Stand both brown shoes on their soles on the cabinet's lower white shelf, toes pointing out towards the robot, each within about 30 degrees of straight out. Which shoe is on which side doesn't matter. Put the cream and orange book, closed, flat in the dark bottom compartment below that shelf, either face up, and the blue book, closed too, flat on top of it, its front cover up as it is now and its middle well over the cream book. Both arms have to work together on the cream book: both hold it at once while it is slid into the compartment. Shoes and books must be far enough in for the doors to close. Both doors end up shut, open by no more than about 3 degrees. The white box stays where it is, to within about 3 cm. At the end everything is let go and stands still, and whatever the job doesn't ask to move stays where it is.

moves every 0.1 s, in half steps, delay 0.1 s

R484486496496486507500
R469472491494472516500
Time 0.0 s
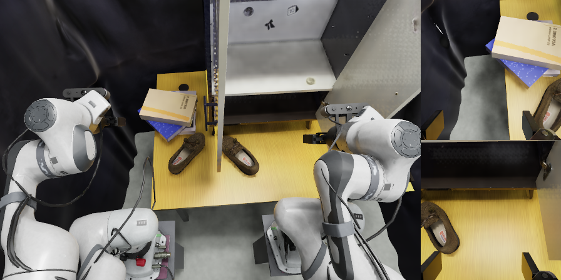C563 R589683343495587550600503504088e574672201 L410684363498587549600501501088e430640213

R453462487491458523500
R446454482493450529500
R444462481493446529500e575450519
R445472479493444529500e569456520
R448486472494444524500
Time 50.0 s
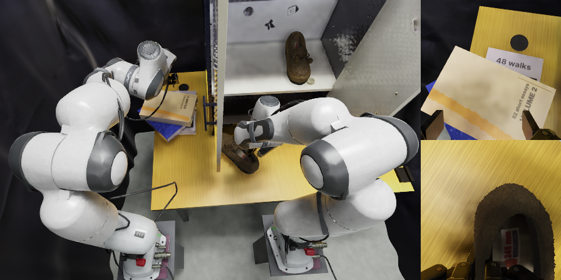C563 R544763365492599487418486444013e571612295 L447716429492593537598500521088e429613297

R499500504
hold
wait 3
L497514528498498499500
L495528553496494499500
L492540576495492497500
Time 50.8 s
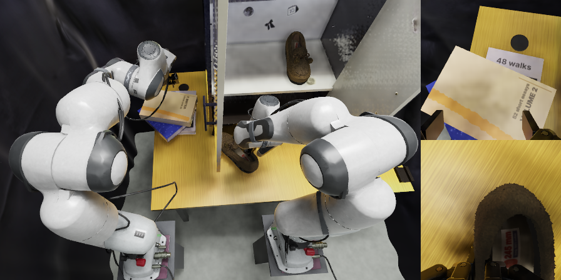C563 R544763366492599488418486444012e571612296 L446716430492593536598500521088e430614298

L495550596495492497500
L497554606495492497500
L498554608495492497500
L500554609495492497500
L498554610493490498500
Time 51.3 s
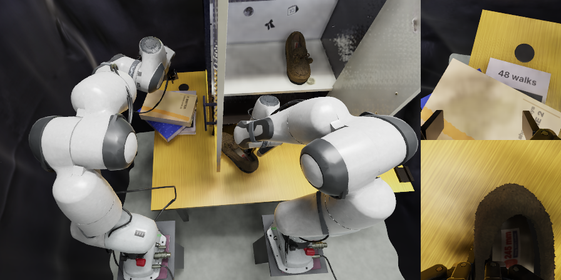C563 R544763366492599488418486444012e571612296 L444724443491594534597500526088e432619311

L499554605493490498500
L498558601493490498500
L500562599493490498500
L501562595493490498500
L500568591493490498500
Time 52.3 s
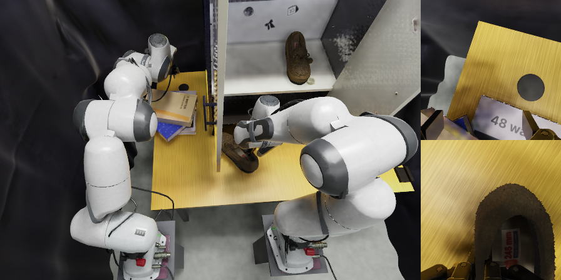C563 R544763366492599488418486444012e571612296 L441748469489595530594501533088e435643339

L505570530499494496500
L503568536501494498500
R516486504500484502490 L489548507501494498500
R529472509499468504490 L478532477
R540456511500454506490 L473514451
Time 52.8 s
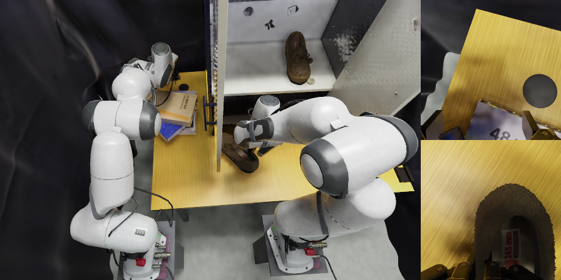C563 R544763366492599488420486441012e571612295 L440761471489595528594501534088e436650344

R546442511500448506490 L471500433
R543430508500446506490 L473490416
R540424504501444504490 L472488398
R535420500501442504490 L473492385
R532418496500442502490 L475494376496498499500
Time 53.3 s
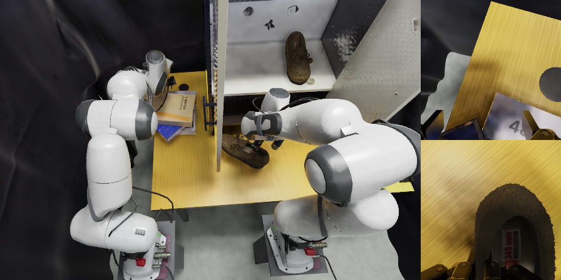C563 R551756369491599488443485420012e573611290 L434762464489595531594500535088e434644341

R530414495502442501490 L481494375496498499500
R527412493502442501490 L485496374494496500500
R520410491502442501490 L489494375494494500500
R516410490502442500490 L494494378496492499500
R510410489502442500490 L501494380496490499500
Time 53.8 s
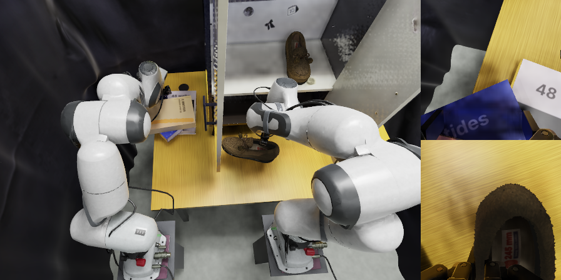C563 R556743370493599489474487404012e574611279 L429762448489595530594500535088e433635333

R505408488502442500490 L507496381496488499500
R503410489502442500490e504508435 L517496385498480499500
R504410491502442500490e503508439 L526496390498474499500
R502412493501442498490 L526496415498478499500
R503414495501442498490 L524498438498486499500
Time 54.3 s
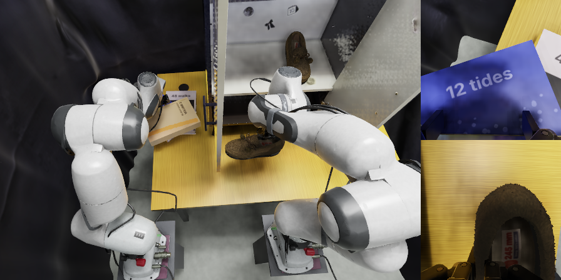C563 R555729370495599491509491401012e574611268 L429762433486595529590500543088e434628325

R500416498501442496490 L514490466498492499500
R498418500499442496490 L504484483
R499420502499442496490 L504452484
R500422506497442497490 L506418482
R502430508497448497490 L513406460497508503500
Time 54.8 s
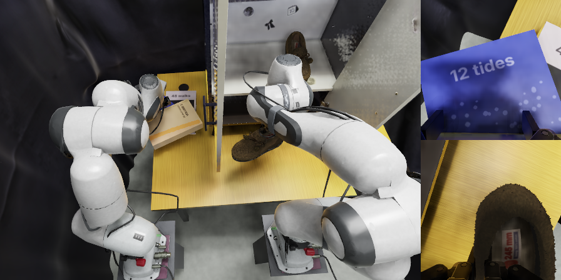C563 R554717371498600493543495410011e575612263 L430760429486595528589499546088e434625320

R502438508497454497490 L521404435497520505500
R503444505497458497490 L530416412497528505500
R506458500495470497490 L523444420497522503500
R506456500495470497490 L525454411498526507500
R507452502497466497490 L528460406499530511500
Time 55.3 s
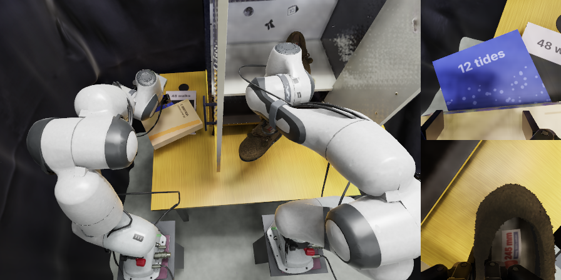C563 R552708373499600495565496424011e577612262 L433746423487594531594501535088e431618308

R507450502497466497490 L533462407501532512500
R505442503497460497490 L537462402503534514500
R505438503499456496490 L540462397506538515500
R506446500499464494490 L534468413505530513500
R506440499499460496490 L538474414508530517500
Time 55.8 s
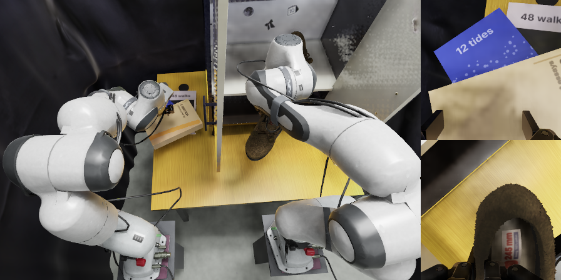C563 R551701375500600496581498441011e578612262 L438741409486593535599510514088e427613295

R505436497501454496490 L541478416511534520500
R505428497501448496490 L545484417512538524500
R506424499503446495490 L546488421515540525500
R505424505505446497490 L541494432515538527494
R505426513505446497490 L535498444515538529494
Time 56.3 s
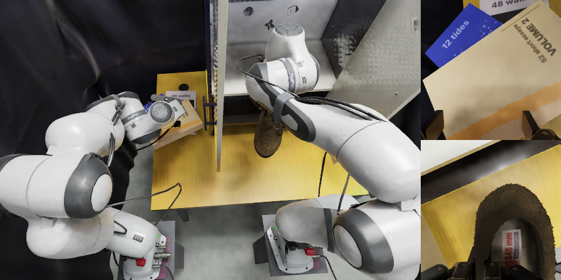C563 R549692376500600500594500467011e580613261 L446739395483588544596525489087e425611283

R507434537507448496490 L528506456514536530492
R507440560507448496490 L522510466514534530500
R508456558503460495490 L511508477512524524500
R507478577501474496490 L504506484512520524500
R506496591497488495490 L502508491512518524500
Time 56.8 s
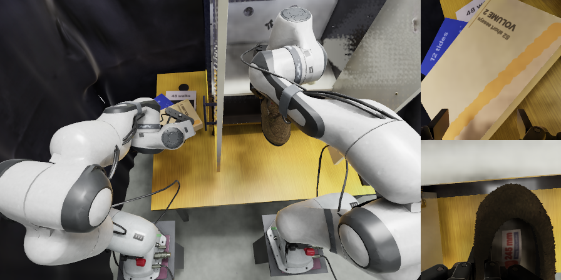C563 R549681383498600507600503496011e582613263 L452742387481582555585541468078e426611279

R506506608497494495490 L502510493512518524500
R505508594497496495490 L503508495511514518500
R504508600498498492490 L503512497511514518500
R505506604498498492490 L502516500513514519500
R505502612500498494490 L504520501514518523500
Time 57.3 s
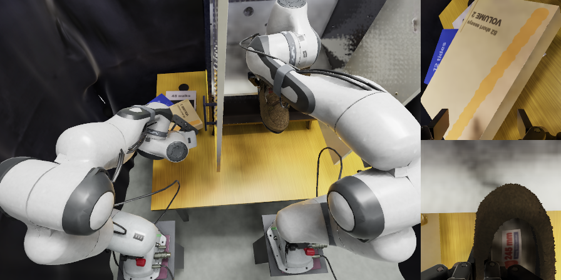C563 R548683396497600506600503500011e579611276 L453744385478576562575553460078e427611279

R507500595499498494490 L506518500513512517500
R508502599499498494490 L511518501513514517494
R507502603499500494490 L511516503515514519494
R507504612499500494490 L511518503517518520495
R509502595499500494490 L513514503516514517500
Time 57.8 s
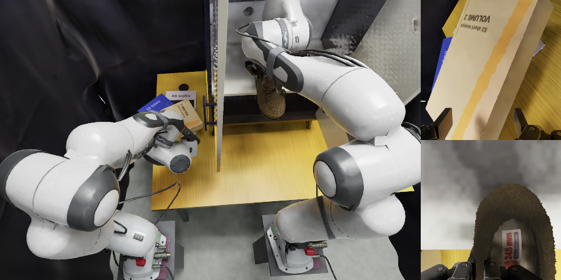C563 R547684411497600506600503500011e576611290 L452747384476569568562565457072e430611282

R508502597499498494490 L515514502516514517500
R509500601499498494490 L516514504519514518500
R507496610 L516514504521518519500
R508496589497500495490 L516512504518514514500
R508502591495500495490 L519514503520516516500
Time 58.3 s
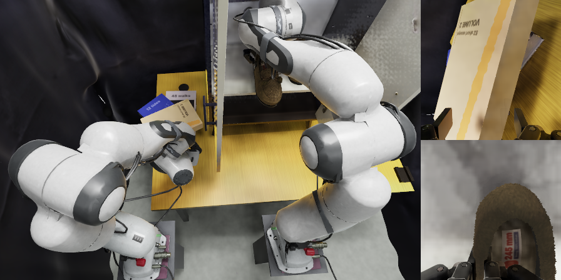C563 R547685427497600508600503500011e573614304 L453750384475559577549576457072e433612286

R506506591495500495490 L520512505525518518500
R506508583495500495490 L522512505525518518500
R506510581495500495490 L527516500525518518500
R504512573495500495490 L527516501525518518500
R504510565495500495490 L528514503525518517500
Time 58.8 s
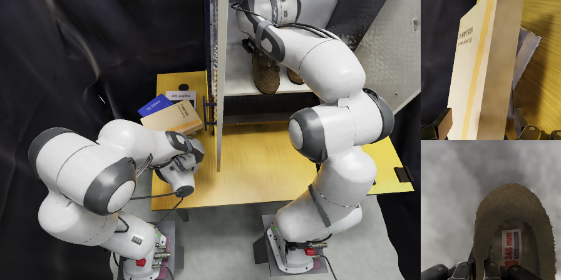C563 R547685440498600508600502500011e571619316 L454752384477546586534586462072e437613293

R504510549495498495490 L525512502519514512500
R506512540495498495490 L527514501524514513500
R506514533495500495490 L527512501526514514500
R506516532495500497490 L531512501527516516500
R506516523495500497490 L532518494525514517500
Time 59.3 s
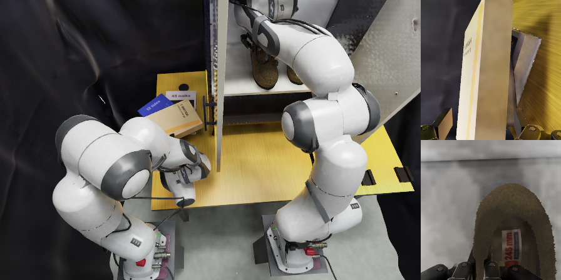C563 R547686447498600508600502500011e569624324 L456754384480532592521594472072e444617302

R506518517495500497490 L530518495524512515500
R507520511495500497490 L530518495524512515500
R506520509495500497490 L528518497524510515500
R506520507495500497531 L525516500518506508500
R506520507495500497531 L521512503511502503500
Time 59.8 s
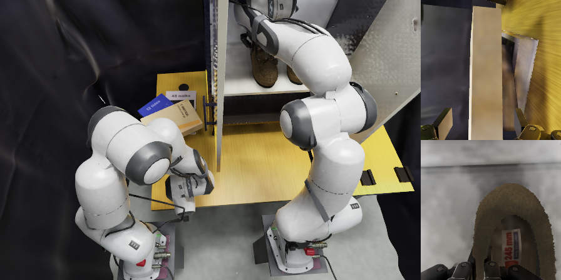C563 R547687449498600508600502500011e569625326 L458756382484518597507598483072e453625312

R506518507495500497530 L518506506508500500500
R506516507495500497521 L514496507508500498500
R504514507495500497511 L512492507508500498500
R505510505 L512492505505500497500
R505506503 L511496503
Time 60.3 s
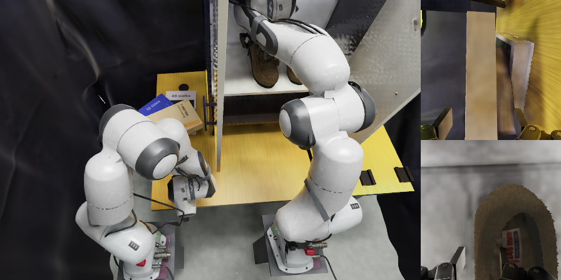C563 R547688450499600507600501500043e569626327 L460758382485515598506599486072e457628315

R504504501 L506498500
R502504500
hold
hold
hold
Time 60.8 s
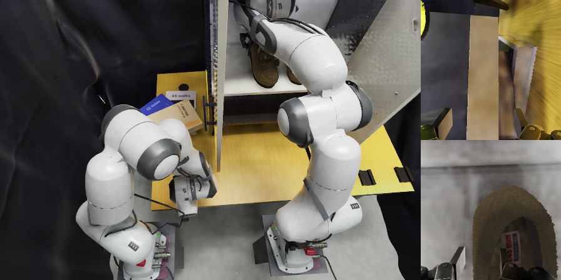C563 R548689450499600505600501500043e569627329 L461757382485514598507599487072e458629315

hold
hold
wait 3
R500486500514500499500 L488502528
R500474500527500500500 L479508557
R500472500527500501500 L478508559
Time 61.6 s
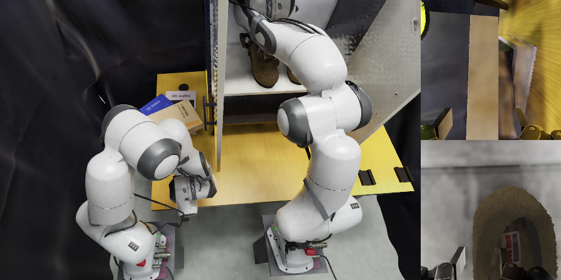C563 R548689451500600507600500500043e569626328 L461757383485513598507599488072e457629316

R501460489535500501500 L468512570
R504450484540502502500 L464516571
R505450480544502502500 L472516561495504503500
R506454474542504502500 L477514547495504503500
R505462470542504502500 L486512534495504503500
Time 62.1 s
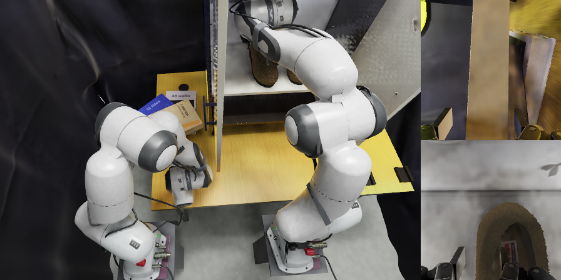C563 R547682455499596528600500502043e570620318 L456757394484511598508599490072e454630319

R503466470540504504500 L490512527495504503500
R502458468545504505500 L494512524495504503500
R504448466549504504500 L493512522493502504500
R504444443547504505500 L494512518493502504500
R503444419540504504500 L495512514493502504500
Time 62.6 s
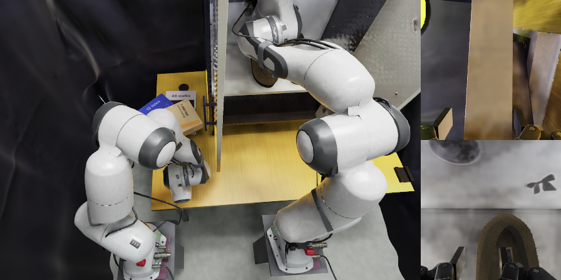C563 R548675455499586551600499503043e573615305 L454757398484511598508599490072e453630321

R499462453533510508500 L497508511495504503500
R495476497527516510500 L498506509495504503500
R492492541524518513500 L496502507495504503500
R494504574519516518500 L496496507495502503500
R498510593515514525500 L496490507
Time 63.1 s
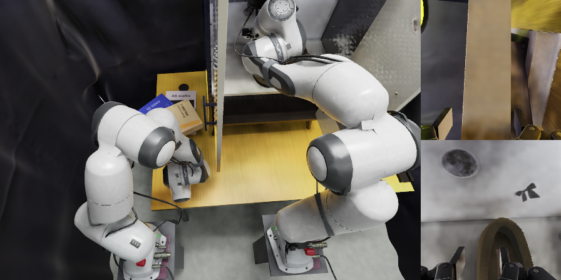C563 R548670453501576565600502497043e575612297 L454758398485512598508599489072e453630321

R502506600512510530500 L498486507
R505496587508506539500 L498470507497502503489
R507490570505498546500 L497454505497502503489
R510476541504494550500 L497458503498502500460
R511466518503492553500 L494464501498502500460
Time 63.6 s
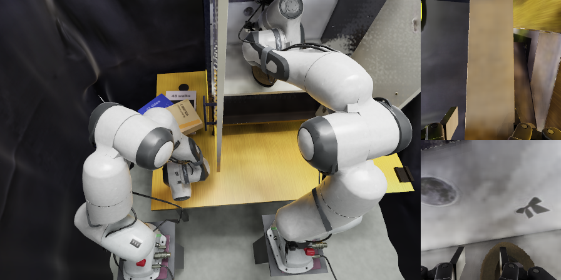C563 R550674466488574566597522493043e574615307 L454757399485514598507599487060e452629320

R517458484502492551500 L494466500500502502460
R521452453500492551500 L492468502502502501460
R525448428499494546500 L492470502502502501460
R528444406498496540500 L492472502502502501460
R527450394496498534500 L494474501500502502460
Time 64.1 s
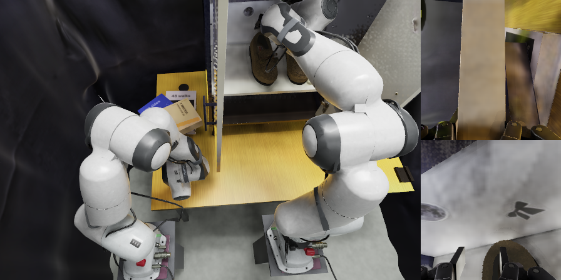C563 R554670464463567564586551496043e576614305 L455755399485514598507599487045e450627318

R529462386497502528500 L494480500
R534472380495506522500 L496482499
R537480377497508519500 L496484501
R538486373494510518500 L502470501
R540490372494512518500 L507456502
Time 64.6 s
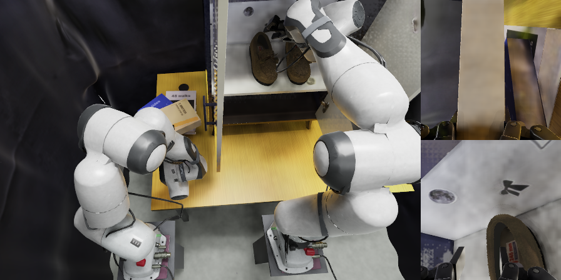C563 R560664449454563563577563494042e578611291 L453753398485516598507599485044e448624315

R540492372494512518500 L509442502
R534496372492514518513 L508448500
R530500371491516521513 L506460500
R525502370491518521511 L504474501
R517506370489520521512 L504486501
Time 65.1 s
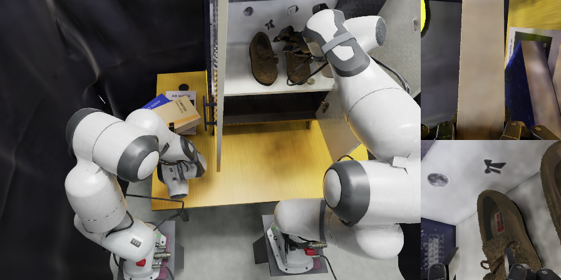C563 R567663432452561562571569487055e579611274 L454748398486515598506599485044e445621310

R509510370488520519511 L505492503
R503514371486520518509 L505492505
R493520374485522514511 L505492505
R488526375482524509511 L505492505
R484532376481524505509 L505494505
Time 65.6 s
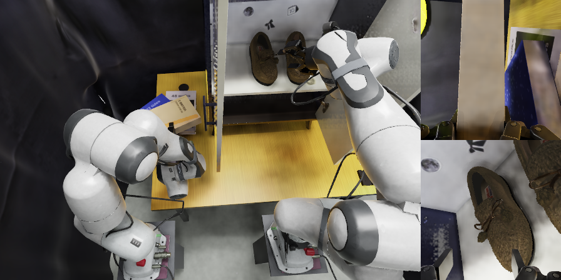C563 R567665414451561562563574476073e577614257 L453747398486515598506599486044e445620309

R488538377476526502508 L505494503
R496544377471528501508 L503496503
R506540393473528500506
R530544406470528505500
R546546419472526511500
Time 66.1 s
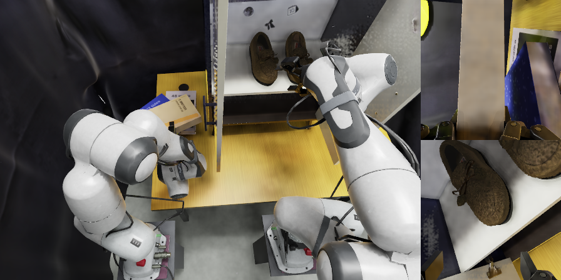C563 R564670396456569557558571459086e571620242 L454746399486514598506599487044e445620308

R553546431472524513500
R550546444476520512500
R540542455480518511500
R530538462483514508500
R525534467485514508500
